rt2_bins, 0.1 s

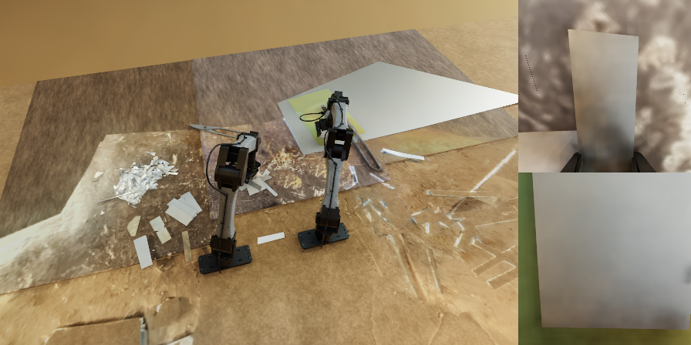R 510 -415 33, 20 -1 -98, -13 -99 -1, 90. L 339 34 15, -5 7 -100, 62 -78 -9, 23. Camera -450 184 1130, 58 -15 -80, -24 -97 0

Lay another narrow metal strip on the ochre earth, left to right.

0 125 129 134 128 128 128 23 131 127 132 126 124 129 207
